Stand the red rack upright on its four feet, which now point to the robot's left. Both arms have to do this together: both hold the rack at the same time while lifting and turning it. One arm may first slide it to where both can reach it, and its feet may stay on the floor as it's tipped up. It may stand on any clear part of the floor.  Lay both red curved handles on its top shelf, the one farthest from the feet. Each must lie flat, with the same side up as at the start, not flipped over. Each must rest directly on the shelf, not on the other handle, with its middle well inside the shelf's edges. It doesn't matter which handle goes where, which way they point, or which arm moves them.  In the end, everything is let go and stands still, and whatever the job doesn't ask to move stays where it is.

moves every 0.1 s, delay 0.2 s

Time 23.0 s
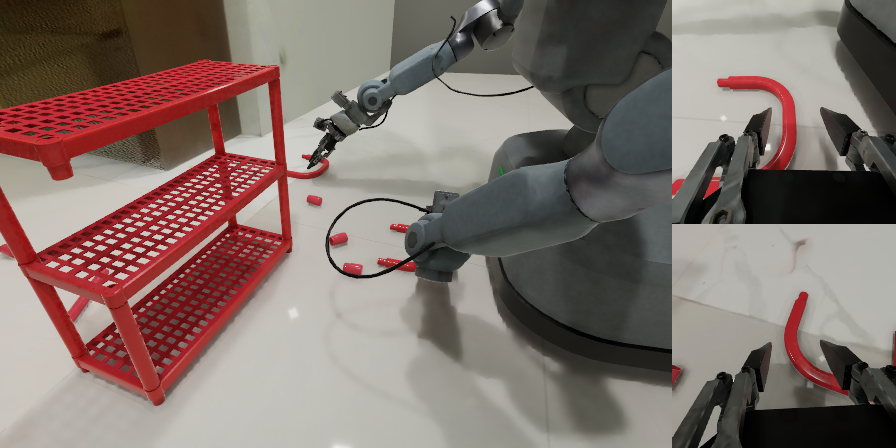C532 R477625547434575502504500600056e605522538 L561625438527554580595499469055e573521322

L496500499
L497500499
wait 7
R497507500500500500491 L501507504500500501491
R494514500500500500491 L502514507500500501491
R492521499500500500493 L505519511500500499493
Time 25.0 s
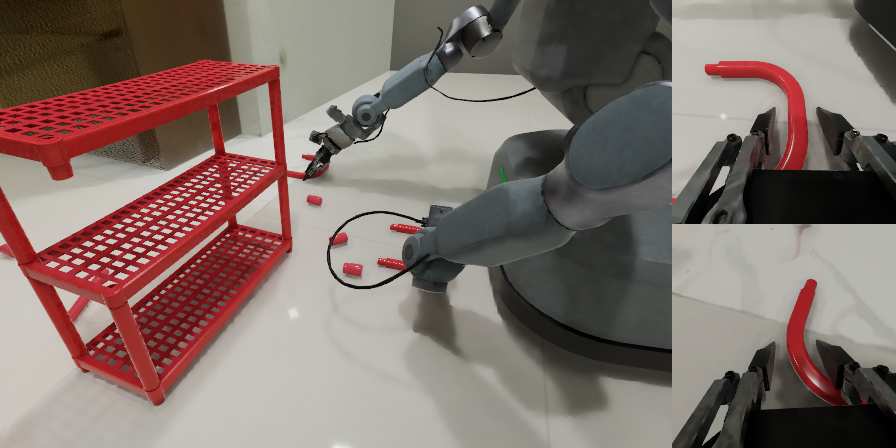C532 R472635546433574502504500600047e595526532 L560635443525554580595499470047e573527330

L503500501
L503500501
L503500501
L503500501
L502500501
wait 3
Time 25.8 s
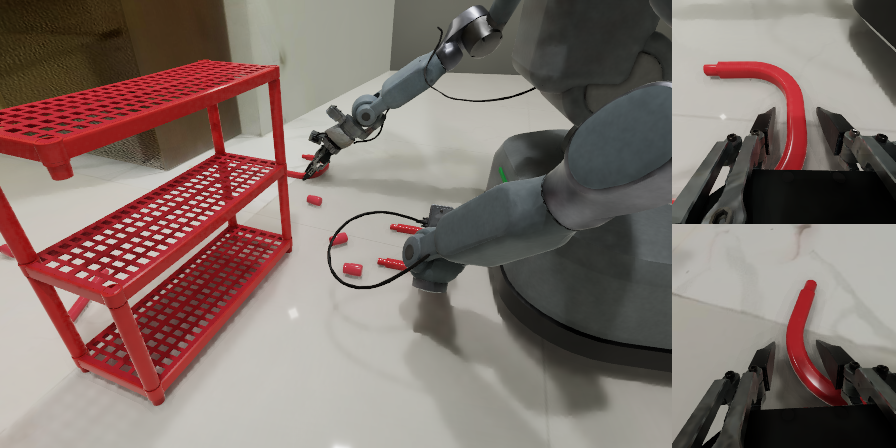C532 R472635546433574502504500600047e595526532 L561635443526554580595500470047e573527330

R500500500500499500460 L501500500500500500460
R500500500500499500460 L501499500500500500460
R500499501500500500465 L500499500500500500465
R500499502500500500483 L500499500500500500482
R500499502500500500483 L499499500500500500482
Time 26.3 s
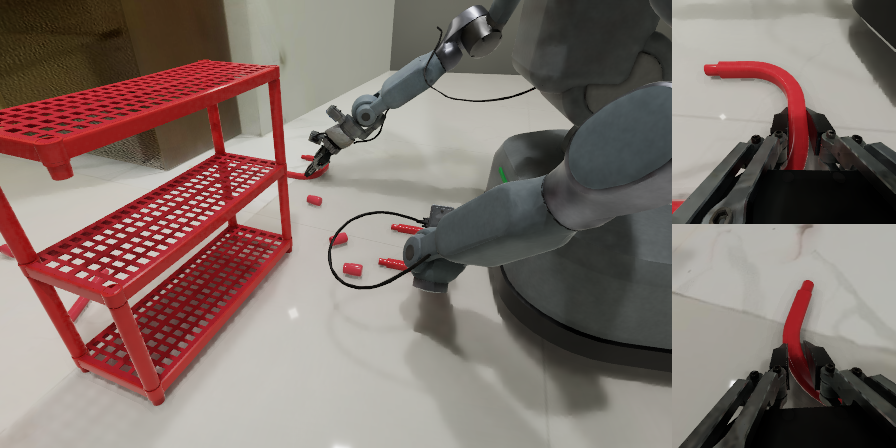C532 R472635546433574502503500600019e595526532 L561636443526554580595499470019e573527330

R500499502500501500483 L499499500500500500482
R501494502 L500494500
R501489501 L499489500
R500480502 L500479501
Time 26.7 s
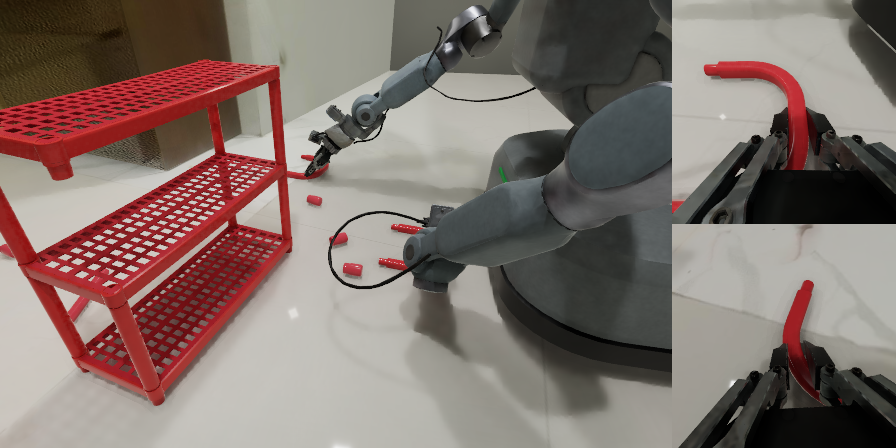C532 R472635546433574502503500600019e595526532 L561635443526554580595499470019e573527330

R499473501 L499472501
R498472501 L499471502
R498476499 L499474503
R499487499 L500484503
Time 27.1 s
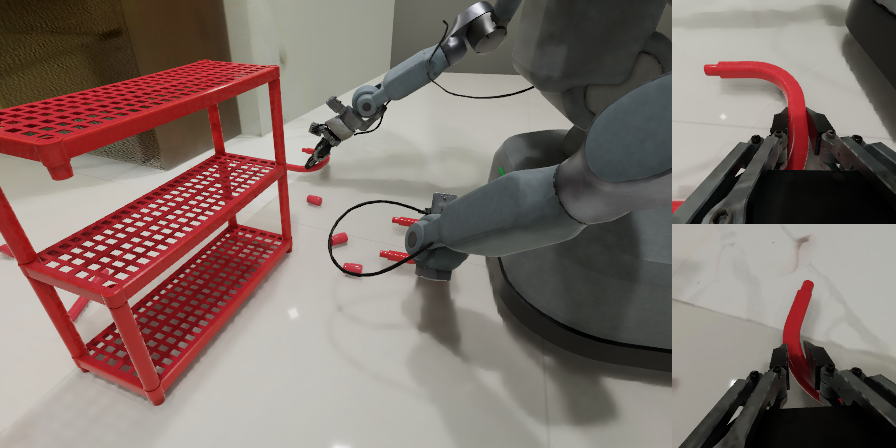C532 R472627546433575502504500600019e599524535 L561628442526555580595499470019e573524325

R500495500 L500493502
L499498501
R501500502
R501499502
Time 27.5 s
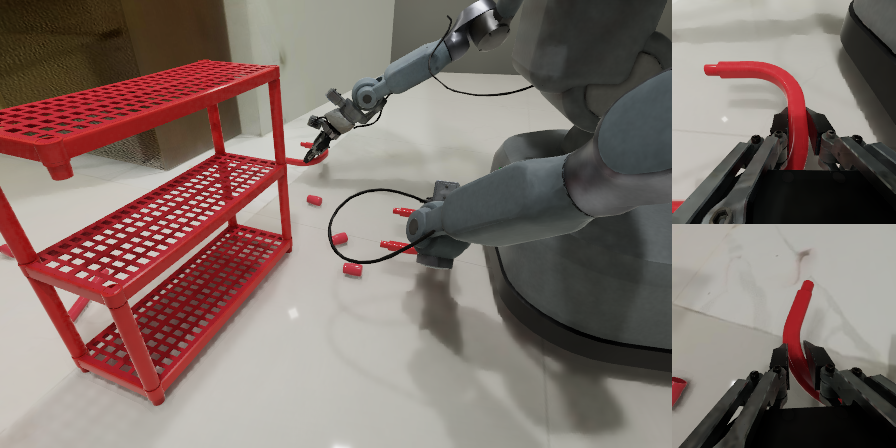C532 R472623546433574502503500600019e602522537 L561623443526554580595499470019e573522323

R501499502
R501499502
R500499502
R500499502
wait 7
R501493500501498500490 L500491500500498500490
R502486500501496500490 L499482501500496500490
R503472495500493500490 L497464503502493500490
R503463490500491501490 L494451505504490500490
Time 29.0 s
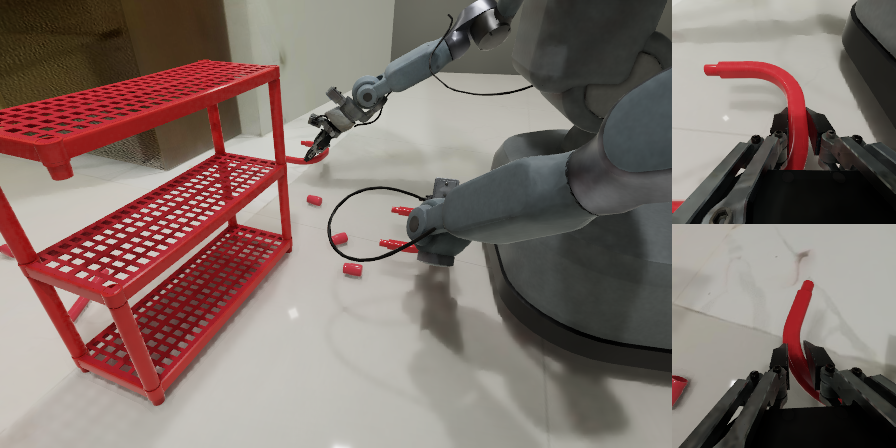C532 R472621546433574502502500600019e603521539 L560621443524555580596499472019e574520321

R499452482500488503490 L487441504507488499490
R498448474499486504490 L482435504510487499490
R496447468498485505490 L474437501512486500490
R496449466498485506490 L472439499513487500490e514478482
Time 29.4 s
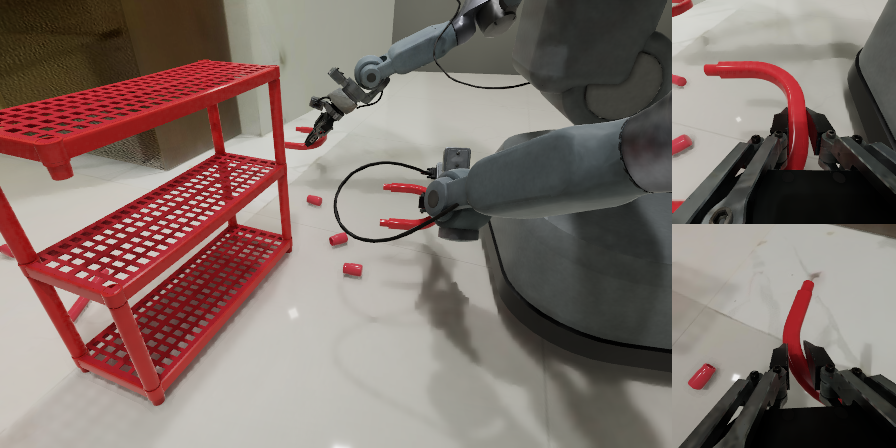C532 R473605542432573492488500599019e608514546 L555601443511549586599499487019e578511312

R494451463498486507490 L469442497514487500490e514480486
R493452461498486507490 L466442496515486501490
R493453460498485507490 L467445495514486502490
R491452461497485507490 L467445495513486502490
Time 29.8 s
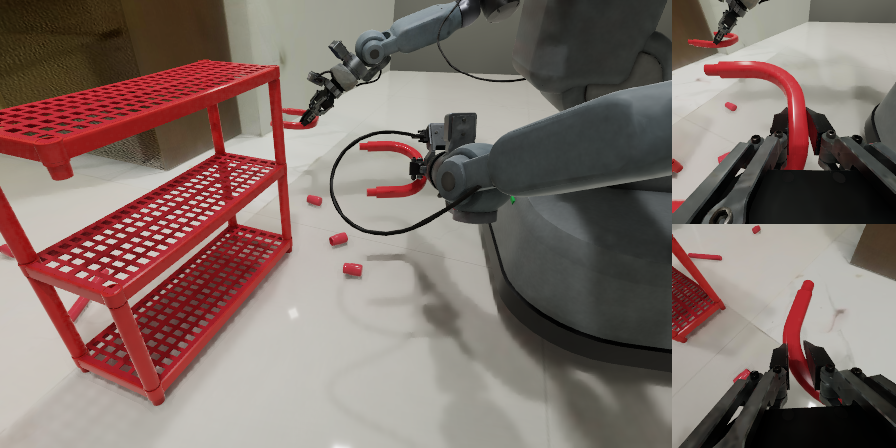C532 R472585529430567476469501595019e610506553 L542576443493531595600500508019e582502304

R492454462497485506490 L466445496511487502490
R492454463498485506490 L466444496510487503490
R491453463498485505490 L465444495507486503490
R491453463498485504490 L465445494504487502490
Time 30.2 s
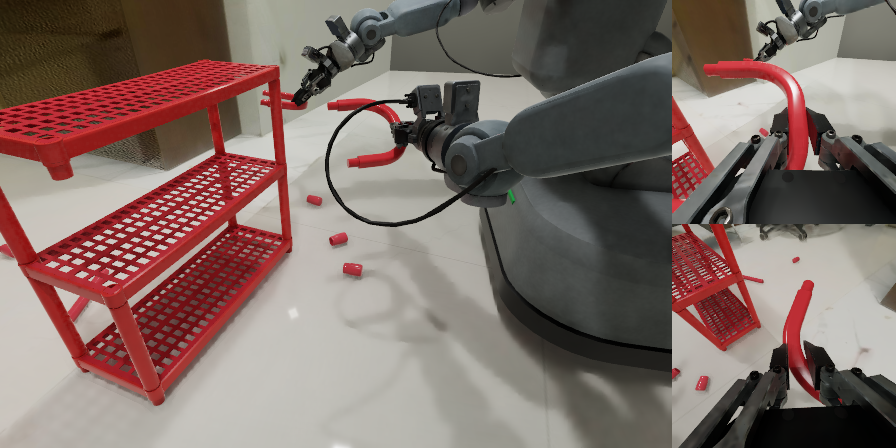C532 R469566513431560459449501586019e608501555 L527554440472514595596499528019e584495300

R491453464499485502490 L461447491503487501490e500482492
R491454464500485501490 L458450489502487501490e499484494
R490453463500485501490 L454458484500487501490
R490454462500485501490 L450462481500487501490
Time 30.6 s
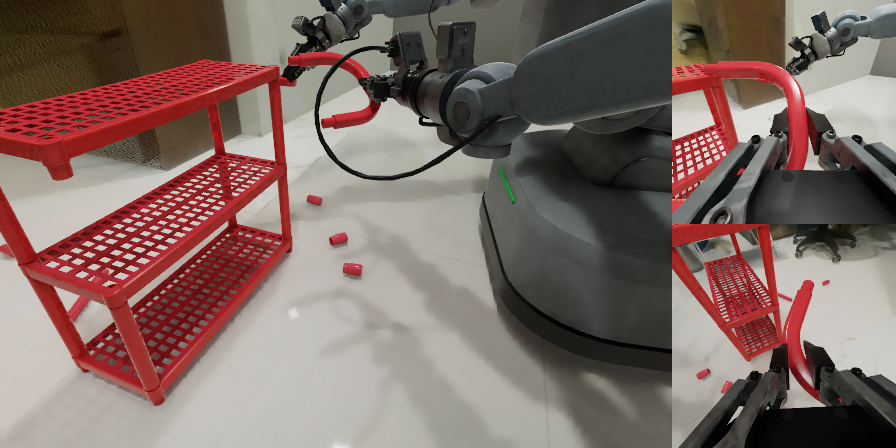C532 R466549501438556445434501575019e602499557 L512535437456508589590499545019e583489297

R491458460500485501490 L446471477500487501490
R492461457500485500490 L444476474500487501490
R494467453500485500490 L442484470500486501490
R494470451500485500490 L441489468499486501490e499516506
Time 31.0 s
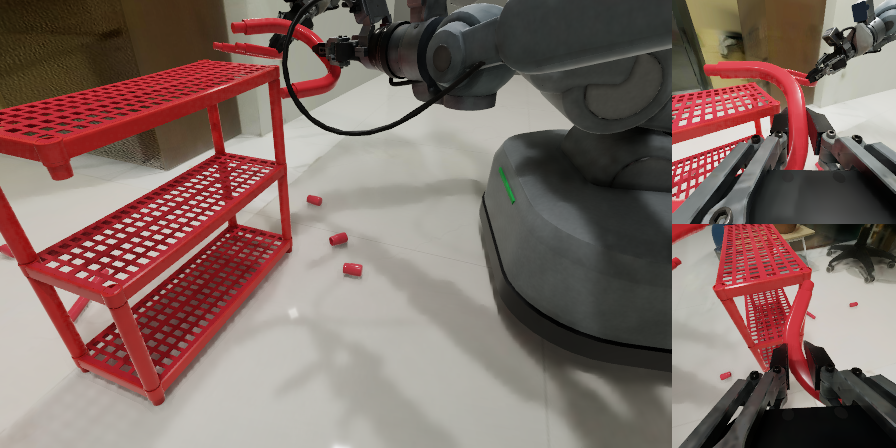C532 R463531485451555433419500559019e588497556 L492520429439508579579499561019e580483295

R497477448504485499490 L440492467495486496490e495513505
R499480447507485498490 L439491465492486492490
R501483444509484497490e447472479 L441485467490487489490
R500487445511484497490e445465475 L442487468489487485490
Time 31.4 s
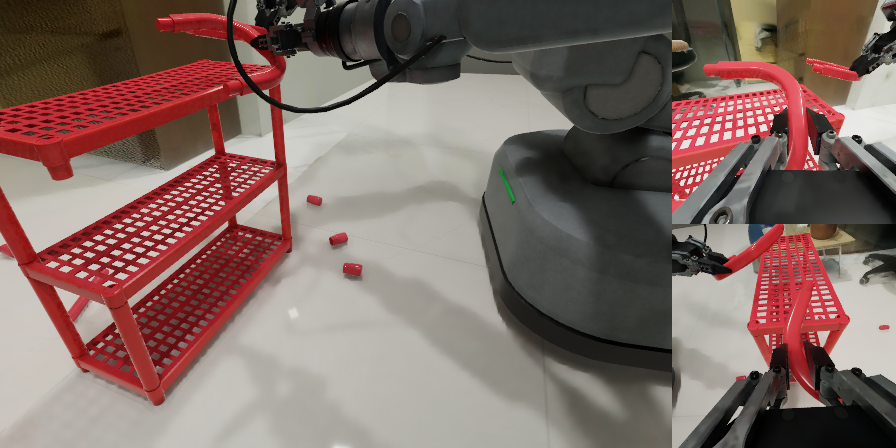C532 R461519465467557425408500540019e570494550 L468517417425513565566499575019e579487297

R500494449512486498490 L442485470490487486490
R499499453511487499490 L443489469491487486490
R499508460507488499490 L449500472493489489490
R498515467505490499490e474480474 L452507475495490492490e461495514
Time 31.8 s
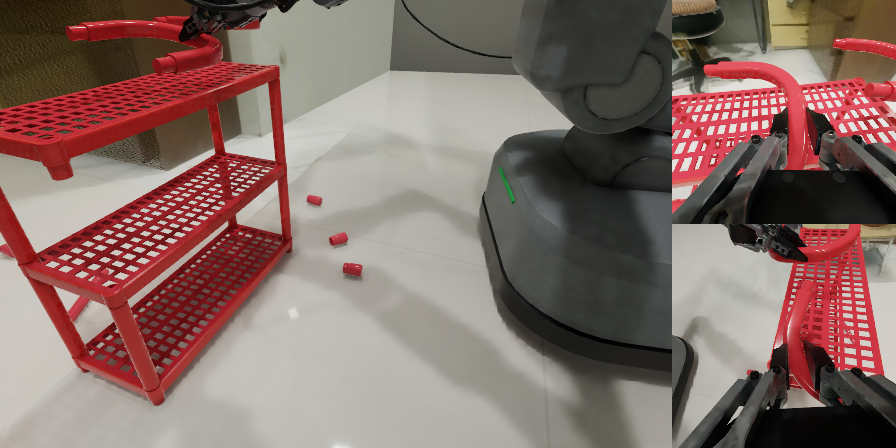C532 R462513439488570430401500516019e547482538 L443514403421543544549499587019e565494303

R498525480503493499490e484487484 L465521481498491494490e473489507
R498527487502495500490 L472526482498492497490
R499526494 L485530490499495498490
R500522496 L492527494
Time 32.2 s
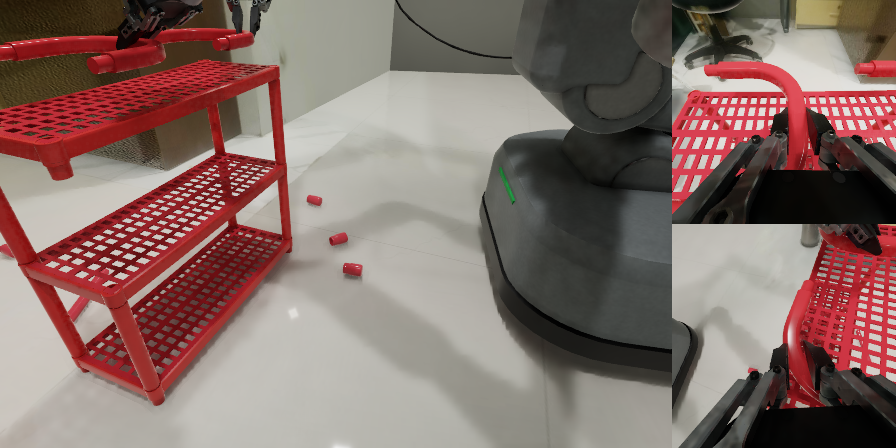C532 R462518427498574432400499503019e537476529 L428516395421552532538500593019e551495309

R500517499e499497500 L497522497e498486493
R500513499e499494501 L499518498e497482491
R500507502 L499509496
R500503501 L500505498
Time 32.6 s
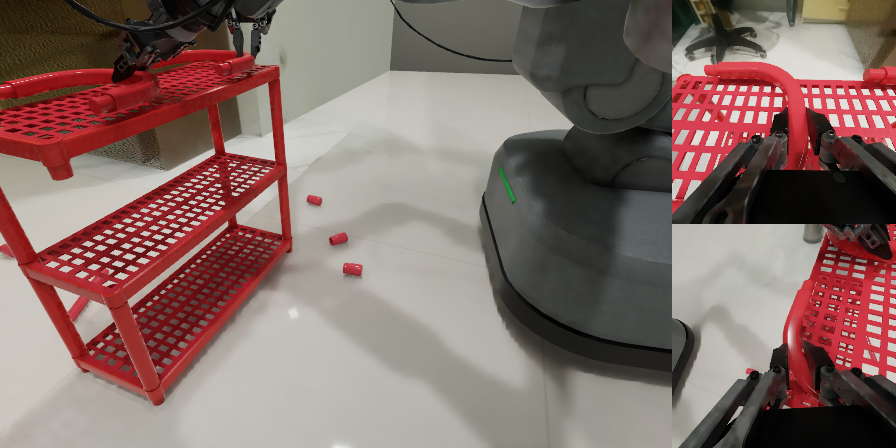C532 R462527425499574432400500502019e536477527 L424527393421554529534499594019e550495309

L499502499
L499501499
L499502499
L500502499
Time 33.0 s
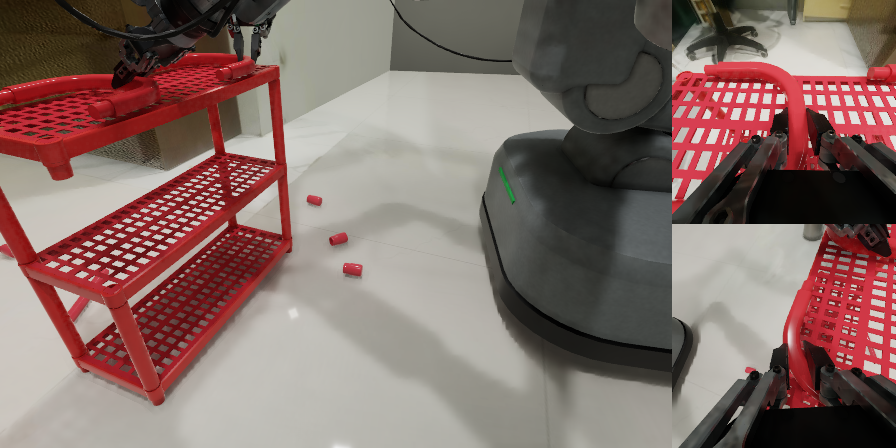C532 R462528425499574433400500502019e536477528 L424528392421554529534500594019e550492309

L500502499
L500502499
L500502499
L500502499
L500502499
L500502499
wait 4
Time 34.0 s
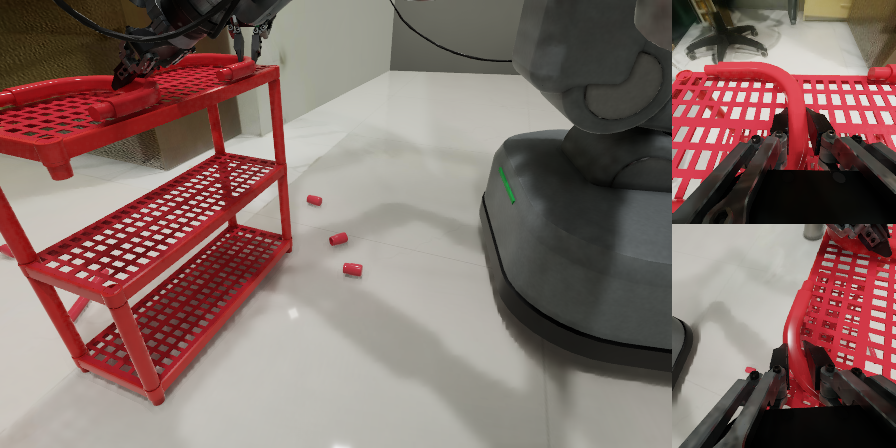C532 R462528425499574433400500502019e536477528 L424528392421554528534500594019e550492309

R500499501500500500540 L500499500500500500540
R500499501500500500540 L500499500500500500540
R500495502500500500536 L502495499500500500535
R500492504500500500517 L504492499500500500516e499483492
R500483508501500500505e500483506 L508482498e501476489
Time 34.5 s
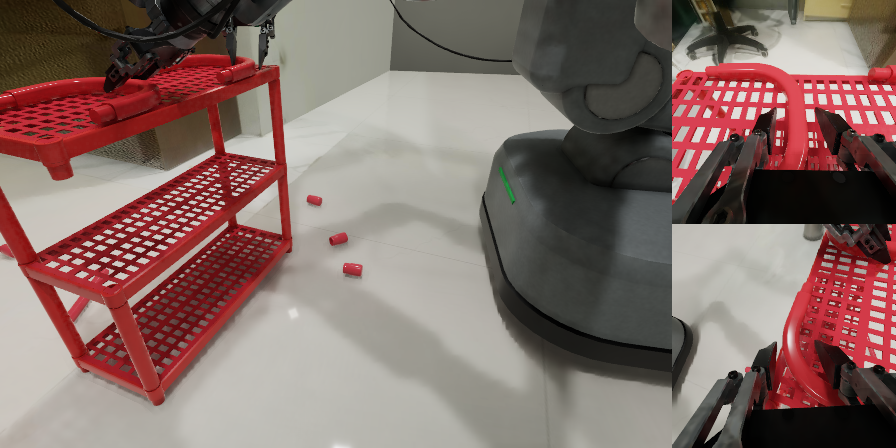C532 R462527425499574433400500501050e536476528 L424528392421554528533500594050e550492308

R500476510e500478508 L511476498
R499472513 L514471499
R500472513 L515469498
R500477510 L511473499e506479490
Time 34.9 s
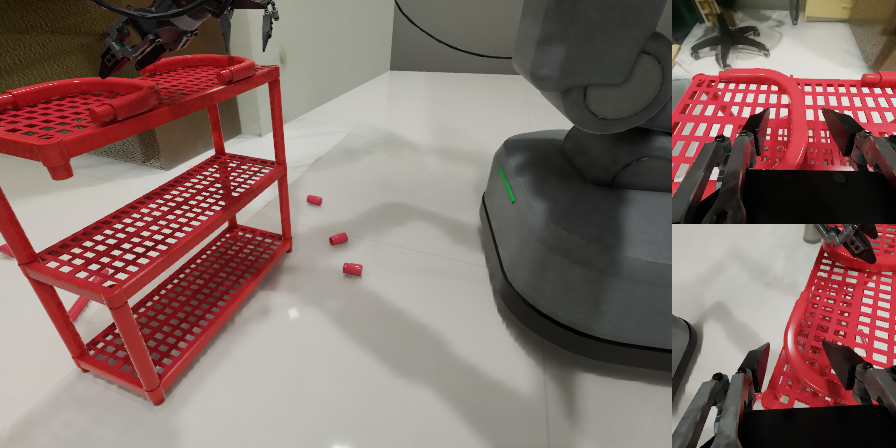C532 R462520428499574433400500501060e536471530 L427522390421555528533500594059e551485305

R499482507 L508480500e503481492
R500492504e501487504 L505491501
R500497502e501489503 L502497502
R499502503 L502499503
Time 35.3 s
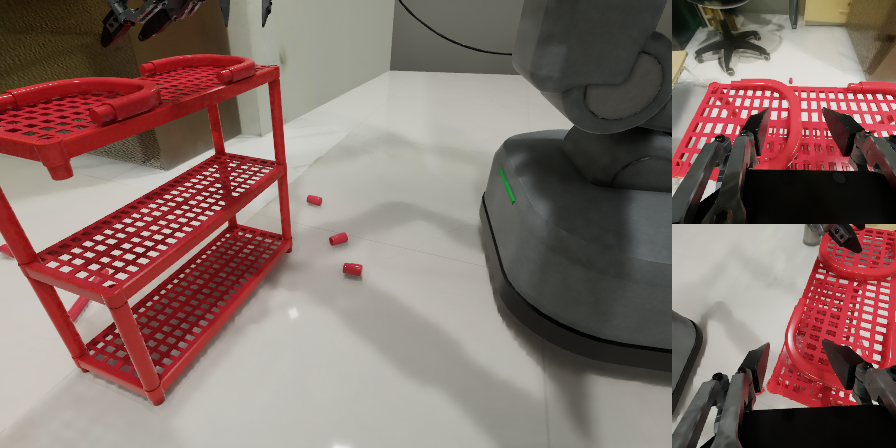C532 R462512431499575434400500501060e537466532 L431514388421554528533500594059e553478301

R500501502 L501499502
L501499502
hold
hold
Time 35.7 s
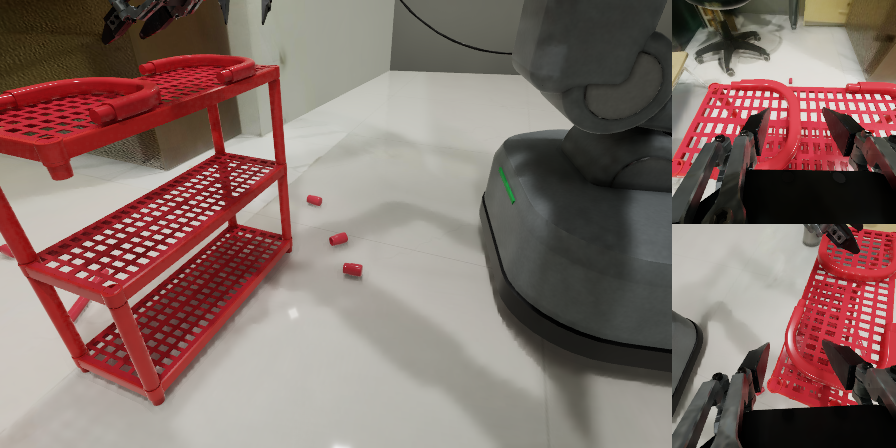C532 R462511431499575434400500501060e537463532 L431513389421554528533500594059e553478301

hold
hold
hold
hold
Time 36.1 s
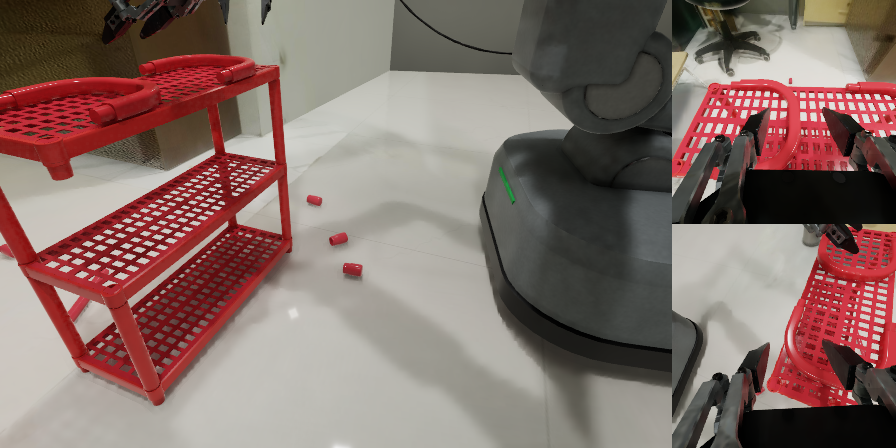C532 R462511432499575434400500501060e537463532 L431513389421554528533500594059e553478301

hold
hold
hold
hold
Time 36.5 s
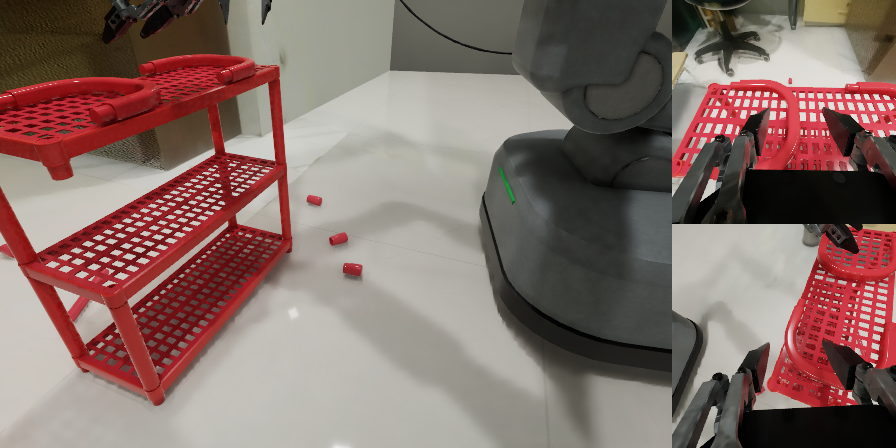C532 R462511432499575434400500501060e537463532 L432513389421554528533500594059e553478301

hold
hold
hold
hold
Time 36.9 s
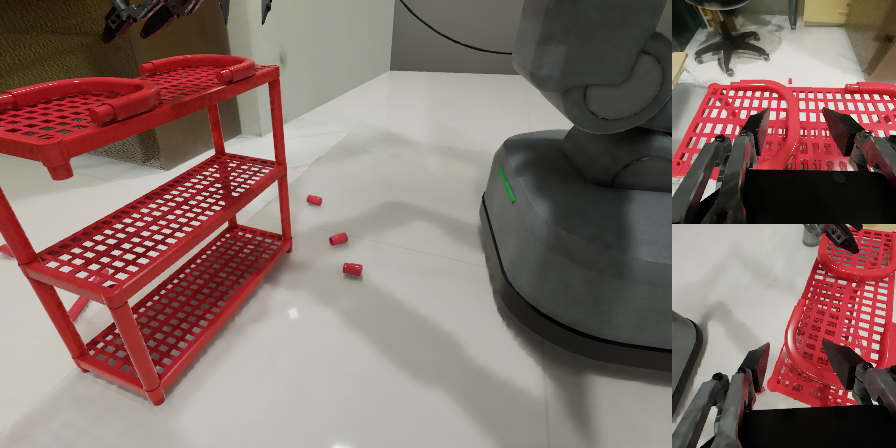C532 R462511432499575434400500501060e537463532 L432513389421554528533500594059e553478301

done
